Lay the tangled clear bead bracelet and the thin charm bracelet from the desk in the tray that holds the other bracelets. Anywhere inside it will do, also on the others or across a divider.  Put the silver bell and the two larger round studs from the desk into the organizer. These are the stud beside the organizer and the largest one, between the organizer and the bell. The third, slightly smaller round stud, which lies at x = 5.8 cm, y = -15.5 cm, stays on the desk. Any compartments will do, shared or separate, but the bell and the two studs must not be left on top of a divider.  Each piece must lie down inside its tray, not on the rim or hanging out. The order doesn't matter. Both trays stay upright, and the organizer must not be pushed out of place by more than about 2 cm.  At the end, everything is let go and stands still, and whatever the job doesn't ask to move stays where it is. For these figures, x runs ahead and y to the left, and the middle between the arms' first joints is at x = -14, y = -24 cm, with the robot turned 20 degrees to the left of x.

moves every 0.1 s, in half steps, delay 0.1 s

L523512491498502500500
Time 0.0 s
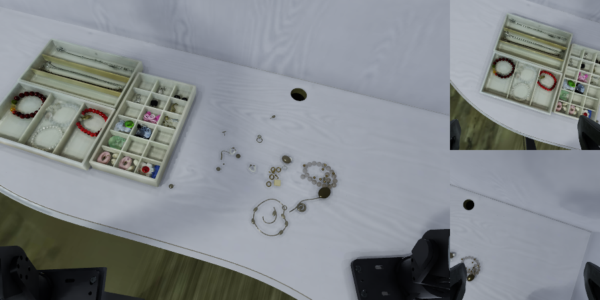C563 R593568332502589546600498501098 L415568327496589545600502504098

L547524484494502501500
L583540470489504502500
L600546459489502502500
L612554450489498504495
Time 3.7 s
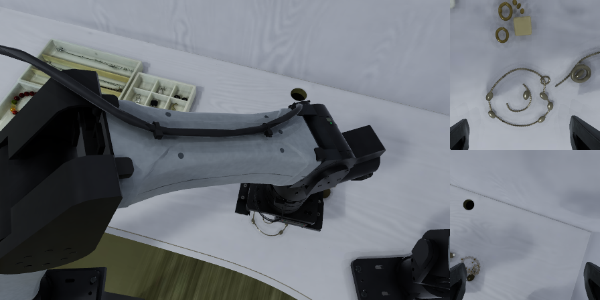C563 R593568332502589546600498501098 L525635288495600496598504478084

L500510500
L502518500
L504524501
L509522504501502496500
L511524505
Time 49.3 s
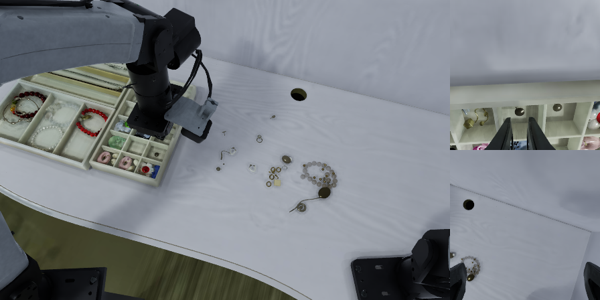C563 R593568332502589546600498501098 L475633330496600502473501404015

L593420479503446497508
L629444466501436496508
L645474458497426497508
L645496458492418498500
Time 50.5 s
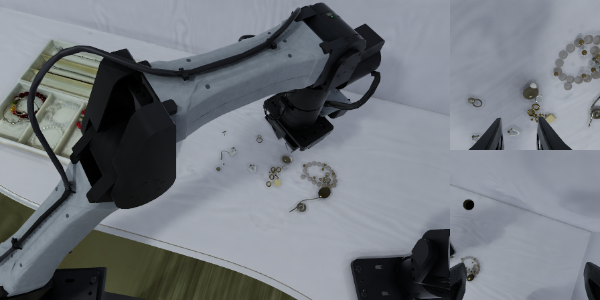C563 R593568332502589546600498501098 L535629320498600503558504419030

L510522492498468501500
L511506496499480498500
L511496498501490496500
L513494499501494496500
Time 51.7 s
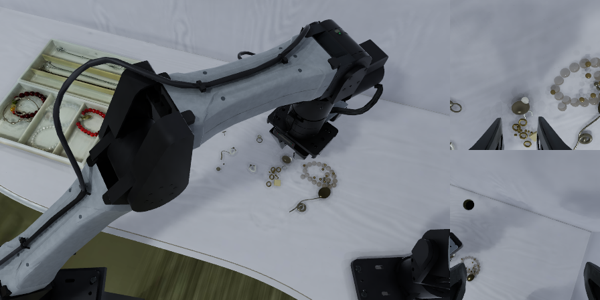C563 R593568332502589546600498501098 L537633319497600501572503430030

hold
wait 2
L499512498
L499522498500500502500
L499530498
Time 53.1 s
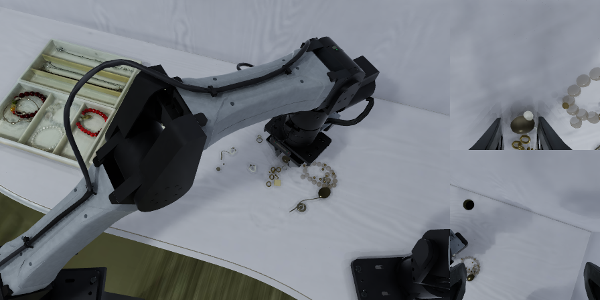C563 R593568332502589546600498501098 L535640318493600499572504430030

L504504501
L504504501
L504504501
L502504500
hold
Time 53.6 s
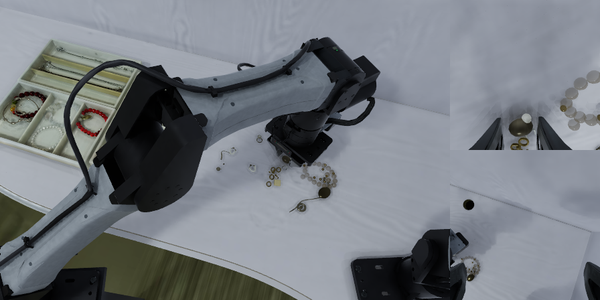C563 R593568332502589546600498501098 L536640318494600499572504430030

hold
hold
hold
hold
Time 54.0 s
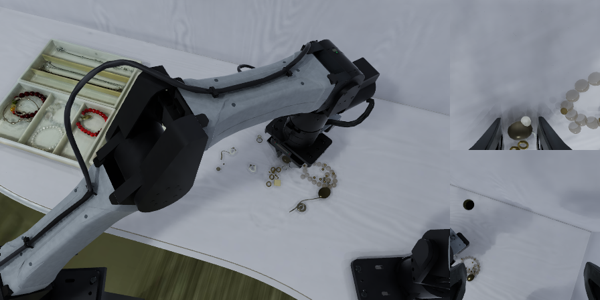C563 R593568332502589546600498501098 L536641318494600499572504430030

hold
L500498500500500500495
L500498500500500500495
L500498500500500500492
L500498500500500500492
L500498500500500500492
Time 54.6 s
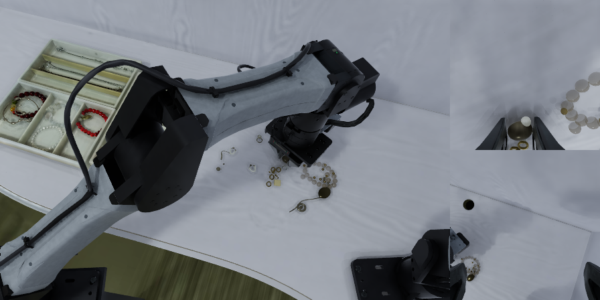C563 R593568332502589546600498501098 L536641318494600499572504430019

L500498500500500500492
L500498500500500500492
L500498500500500500495
L500498500500500500495
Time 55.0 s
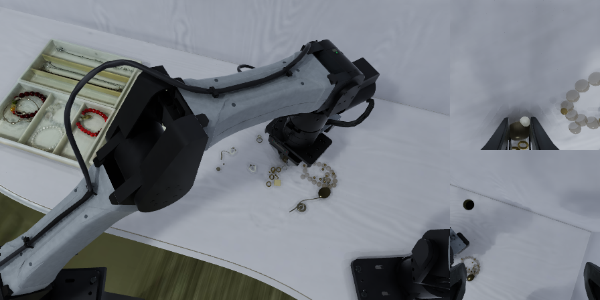C563 R593568332502589546600498501098 L536641318494600499572504430018

L500498500500500500506
hold
hold
hold
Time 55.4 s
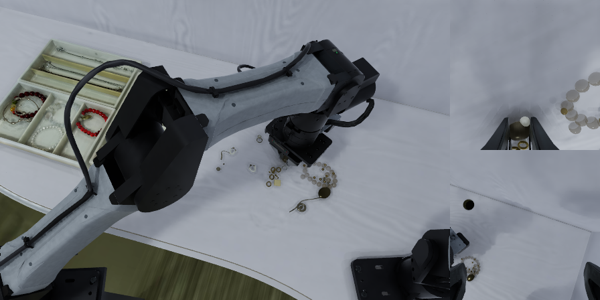C563 R593568332502589546600498501098 L536641318494600499572504430018

L500478500500500498500
L500458500
L498434501504498493500
L496418501507496489500
L454408502500488498500
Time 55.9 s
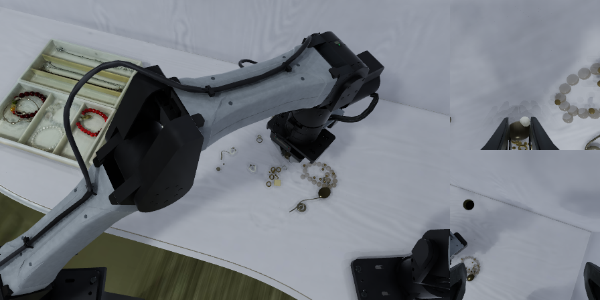C563 R593568332502589546600498501098 L536637318495600500572503431018

L419392506497480503500
L373412507497474503500
L335442513497470503500
L322468516500468500500
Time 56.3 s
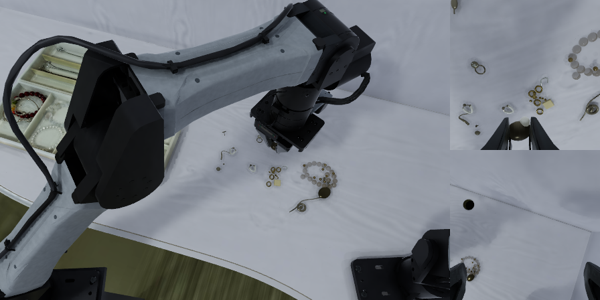C563 R593568332502589546600498501098 L523626317492600497577505437018

L344476527509470490500
L357484531511472486500
L357488531511474488500
L359488531511476488500
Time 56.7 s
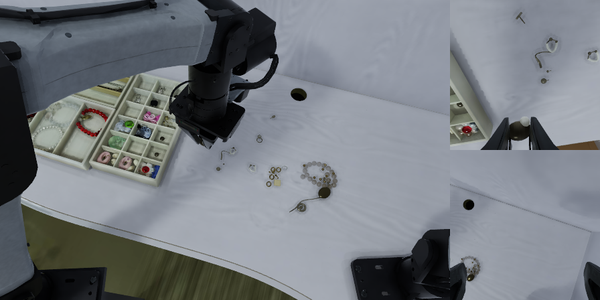C563 R593568332502589546600498501098 L489623318490599493589506455018

L358490527511478490500
L376504522510482492500
L393516518510488494500
L433536515509494496500
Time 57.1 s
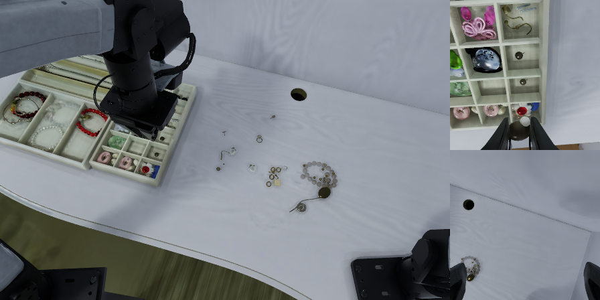C563 R593568332502589546600498501098 L468623321493600493595505468018

L462546512509496496500
L489530514510500494500
L501512515510502494500
L505498515510504494500
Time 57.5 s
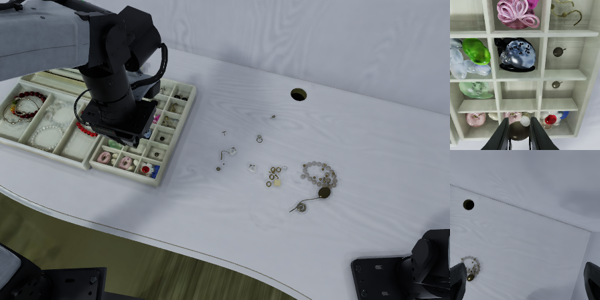C563 R593568332502589546600498501098 L461630320493600493596504472018

L502498511507502496500
L498498508505502497500
L499498506
L497498503
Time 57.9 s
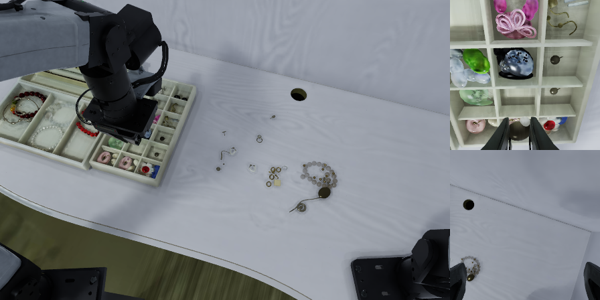C563 R593568332502589546600498501098 L462630322495600495596504472018

hold
hold
hold
hold
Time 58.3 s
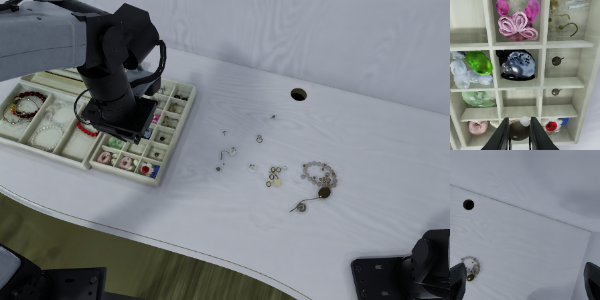C563 R593568332502589546600498501098 L461629322495600497596504471018

hold
hold
L500514500
L500524500
L500530500
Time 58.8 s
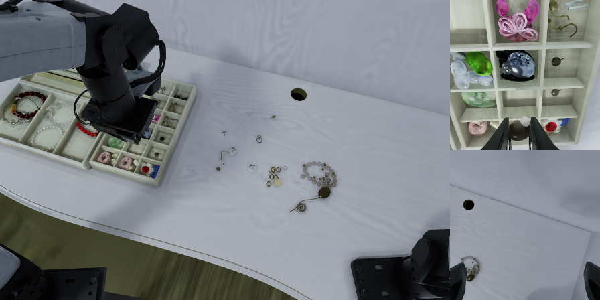C563 R593568332502589546600498501098 L461630322495600497596503471018

L501530502
L501530504
L501530506
L501532504
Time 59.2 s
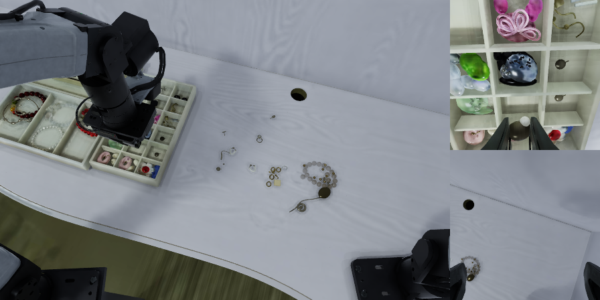C563 R593568332502589546600498501098 L461633322496600498596503471018

L501532502
L500532500
L500526500
L500520500
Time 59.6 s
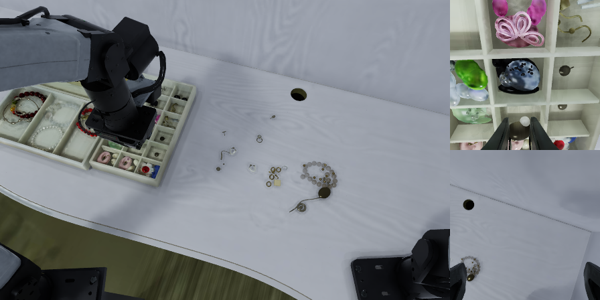C563 R593568332502589546600498501098 L461636322496600498596503471018

L500518500
L499516498
L499516498
L499516496
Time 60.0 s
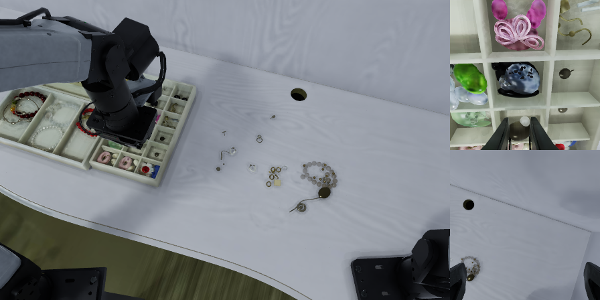C563 R593568332502589546600498501098 L461636323496600499596503471018

L499514498
L500508498
hold
hold
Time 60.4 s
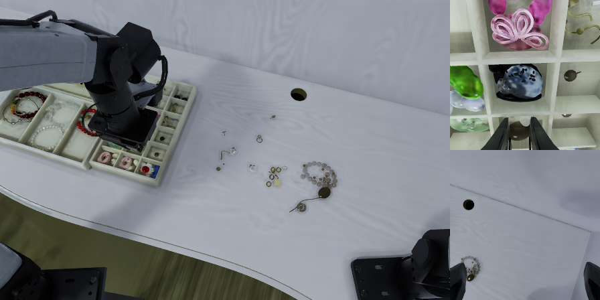C563 R593568332502589546600498501098 L461638322495600497596503471018

hold
L500500500500500500514
L500500500500500500506
hold
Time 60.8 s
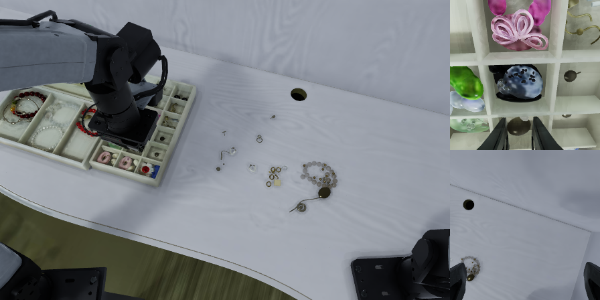C563 R593568332502589546600498501098 L461638322496600497596503471027

hold
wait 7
L500482500
L500464500
L502444500
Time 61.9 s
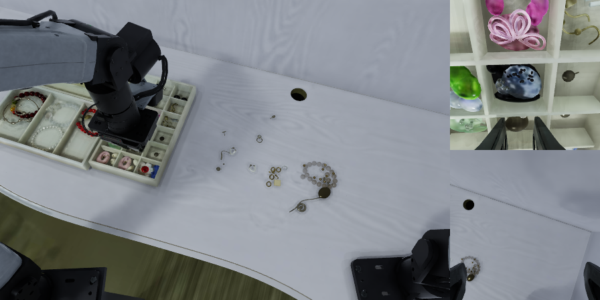C563 R593568332502589546600498501098 L461638322495600496596503471024

L505424503504500499500
L533414497509500498510
L560408487511500496510
L605430479513500497517
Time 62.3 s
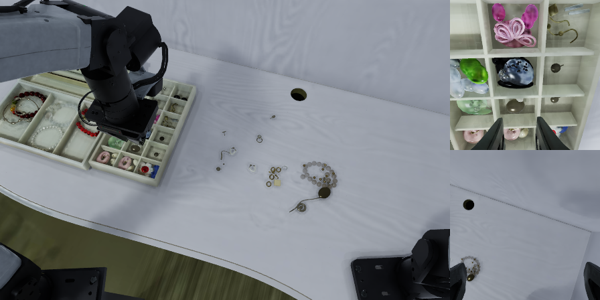C563 R593568332502589546600498501098 L464630323496600497596503471030

L631454475513498497512
L642474473513494497517
L642488480513488497511
L643494484515486497517
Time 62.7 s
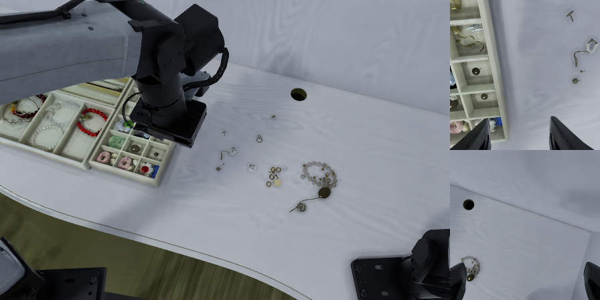C563 R593568332502589546600498501098 L486624318499600503594502465053

L646490489517486496512
L652486492520486494518
L649486494520486494512
L646488491519488496513
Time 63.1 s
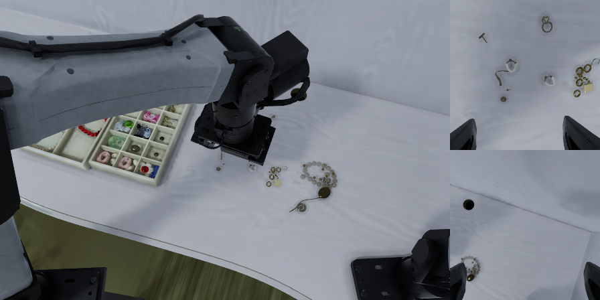C563 R593568332502589546600498501098 L512624314501600509594502465075

L640490487517488498507
L633492486516488500500
L624494486516490500500
L597512488516490502500
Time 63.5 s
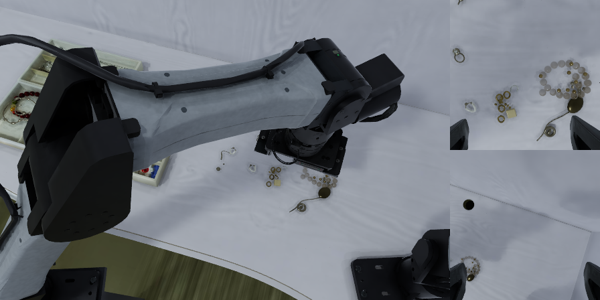C563 R593568332502589546600498501098 L539625311506598517594500466085

L572530490514490501500
L532544495511490507500
L512544503509492506500
L503524507509494504500
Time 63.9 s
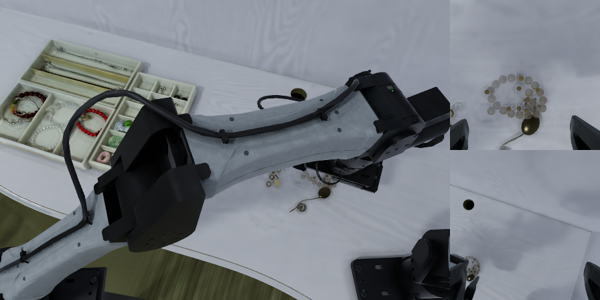C563 R593568332502589546600498501098 L552631308505598521594502467085

L502504509508496502500
L502498509508496500500
L502500509506496499500
L502498509506496499500
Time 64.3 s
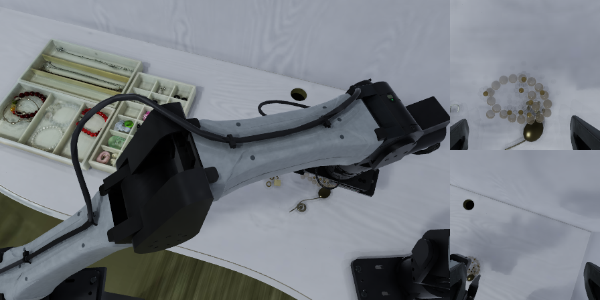C563 R593568332502589546600498501098 L551633308504597522595504468085

L502498509506496499500
L501500506
L503500505
hold
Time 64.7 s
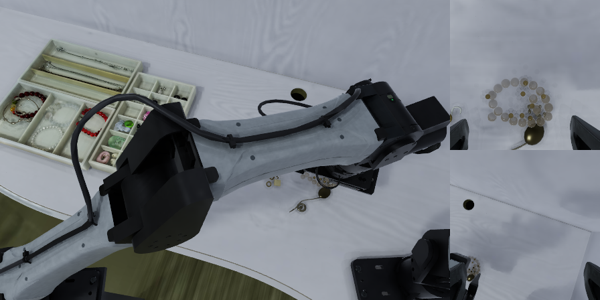C563 R593568332502589546600498501098 L551632309504597525595504470085

hold
hold
hold
hold
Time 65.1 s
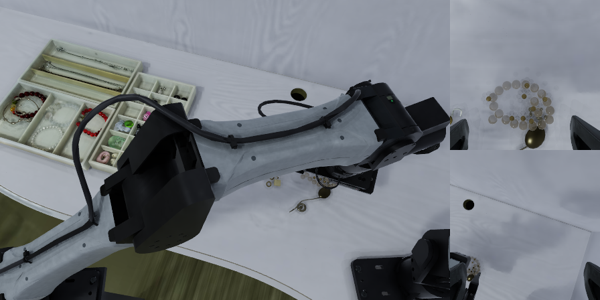C563 R593568332502589546600498501098 L551633310503597525595505470085

hold
L503508507500504500500
L506518512
L506522512500506500500
L504526507500506500500
L501522506
L497524503
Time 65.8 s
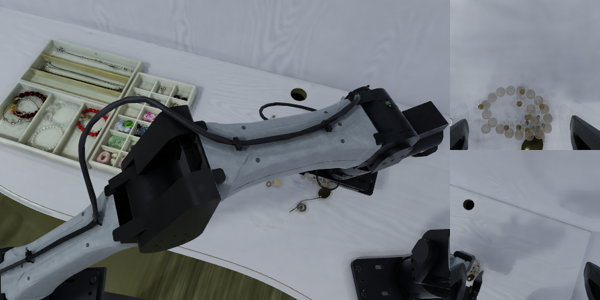C563 R593568332502589546600498501098 L553636310504597525595504469085

L495522503
L497516505
L497518505
L497512503
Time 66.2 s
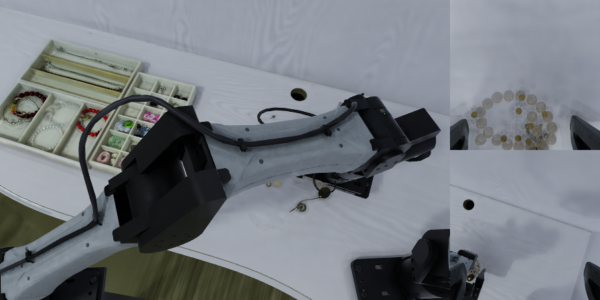C563 R593568332502589546600498501098 L553640310504597525595505469085

L495508503
L495504503
L493504503
L491502502
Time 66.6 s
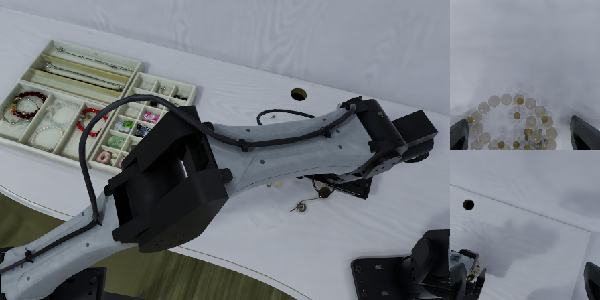C563 R593568332502589546600498501098 L553641310505597526595504469085

L491502502
L491502502
L490502500
L490502500
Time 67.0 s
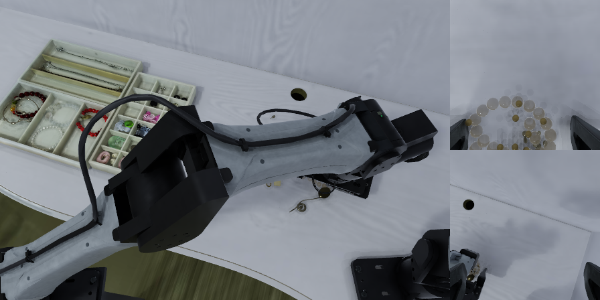C563 R593568332502589546600498501098 L554641311505596526595503468085

L490502500
L492502500
L492502500
L492502498
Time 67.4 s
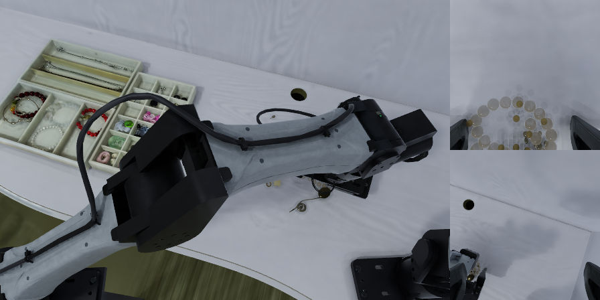C563 R593568332502589546600498501098 L553641311505596526594503467085

L494502499
L495502497
L497502497
L497502497
L497502497
L497502497
L497502497
L497502497
L497502497
L497502497
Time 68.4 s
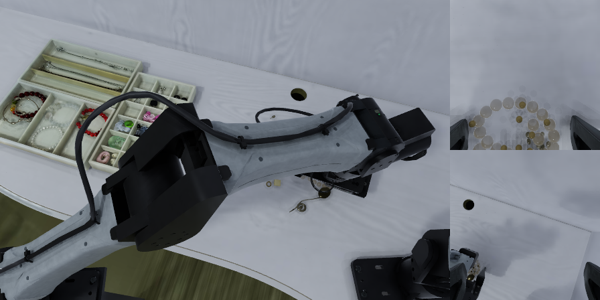C563 R593568332502589546600498501098 L553641311505597526595503468085

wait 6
L499504498
L499504498
L499504498
L499504498
L499504498
L499504498
L499504498
L499504498
hold
hold
L498504500
hold
hold
hold
L498502500500500502495
L498502500500500502495
L498502500500500502492
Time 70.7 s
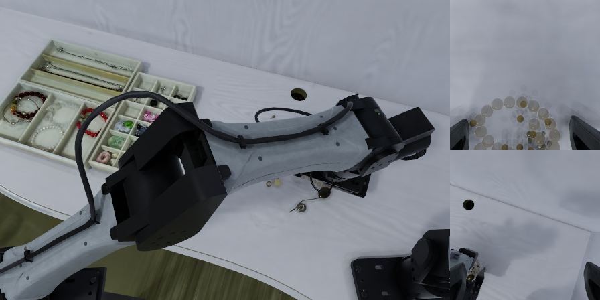C563 R593568332502589546600498501098 L553641311505597525595504468081

L500502500500500500492
L500502500500502500492
L500502500500502500492
L500502502500502500492
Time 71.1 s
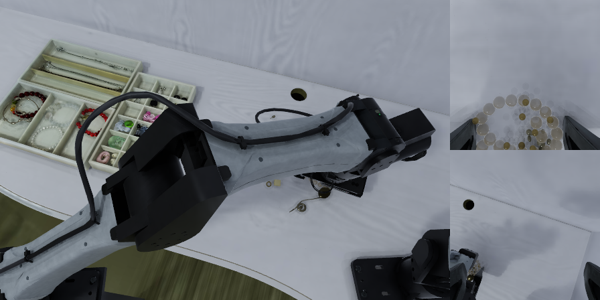C563 R593568332502589546600498501098 L553641311505597525595504468070

L500502502500500500492
L500502502500500500495
L500502502500500500495
L500502502500500500506
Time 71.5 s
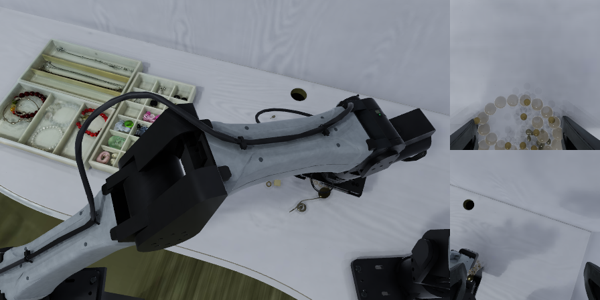C563 R593568332502589546600498501098 L553641311505597525594504467069

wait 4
L500484502
L500466502
L498444501500496498500
L505422505502490492500
L493396513505476487500
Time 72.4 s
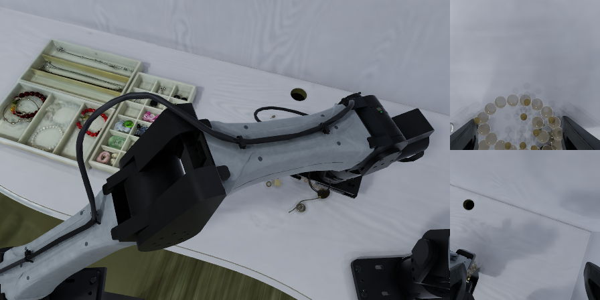C563 R593568332502589546600498501098 L548639309497597522594510467069

L477374521508462485500
L430388529508448483500
L399386538513438478500
L379392544518432473500
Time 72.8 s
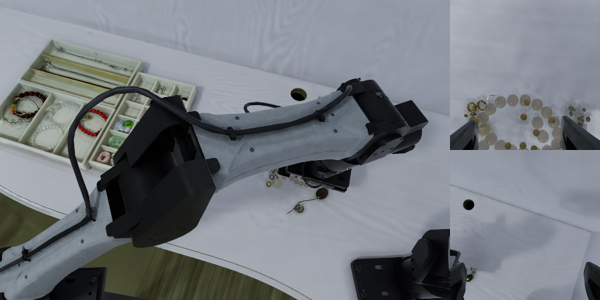C563 R593568332502589546600498501098 L536635309486597518597518481069

L397400556525432465500
L406422558527432463500
L407438556529432466500
L405444556528432468500
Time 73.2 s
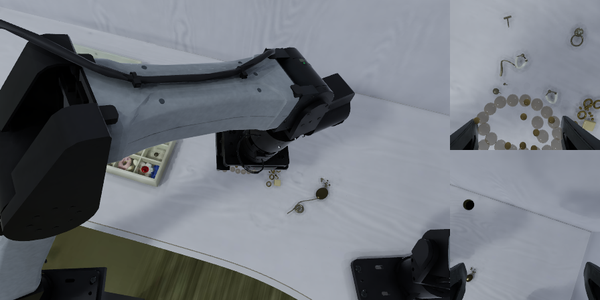C563 R593568332502589546600498501098 L505629312477596513596521517069

L404444558530434470500
L400444561530434470500
L397446562531436474500
L391450561530436476500
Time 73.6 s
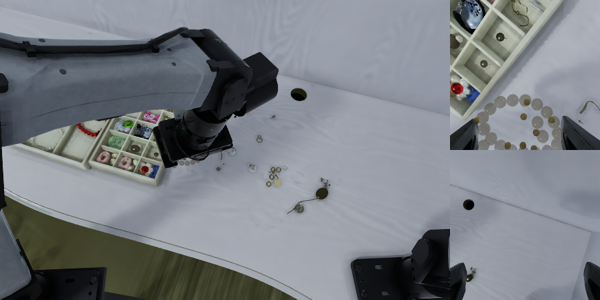C563 R593568332502589546600498501098 L481627315473596508585520548069

L389454561532436479500
L386456560531438482500
L383458563530440484500
L387460564532442487500
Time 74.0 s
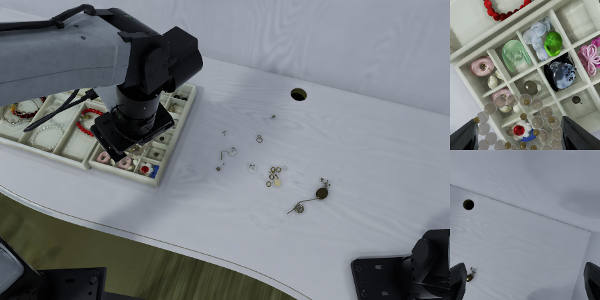C563 R593568332502589546600498501098 L457626318472596501564518574069

L387462564531444489500
L406474560533452491500
L420488562532458493500
L454502557532470495500
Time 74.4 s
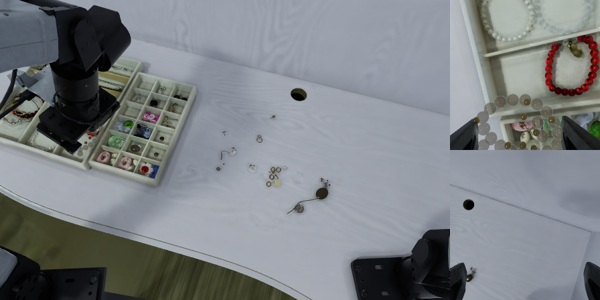C563 R593568332502589546600498501098 L438627320473596494543518589069

L479510557532474495500
L499500557531484497500
L507490557530488497500
L510480556530492497500
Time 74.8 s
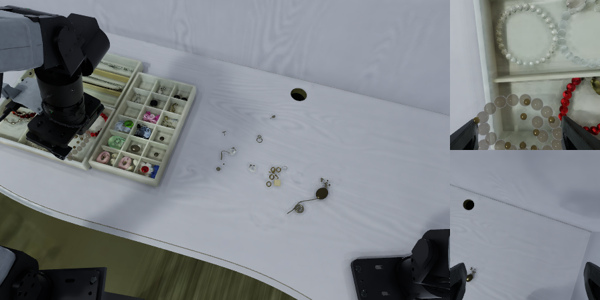C563 R593568332502589546600498501098 L433632320473596492533517593069

L508476553530494497500
L509474551527494498500
L507474549527494498500
L506474545525496498500
